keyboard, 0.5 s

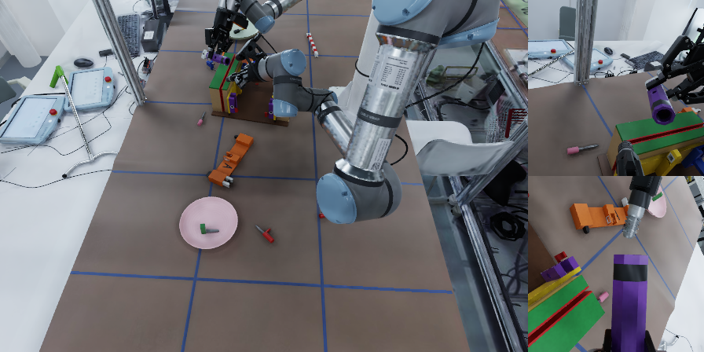R -203 782 1137, -31 72 -62, -60 -66 -45, 31. L -101 763 987, -62 58 53, 52 -21 83, 11. Camera 1026, 0 82 58, 100 0 0

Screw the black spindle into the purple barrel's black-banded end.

R> x31 L> d10 r5 w12 k1 e4 j9 x11
